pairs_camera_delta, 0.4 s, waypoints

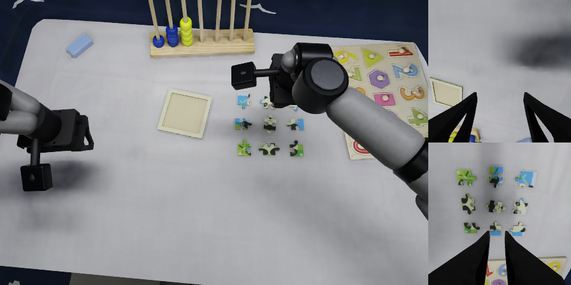R 134 -87 731, -7 34 94, 1 -94 34, 19. L -270 5 691, 18 34 92, -98 5 18, 60. Camera 777, -1 -33 -94

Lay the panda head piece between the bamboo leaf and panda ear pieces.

R: position x=+17 y=+1 z=-19 rotation rx=+0.6 ry=+4.6 rz=-0.6 grip=+1 | L: position x=+0 y=+0 z=+0 grip=-1
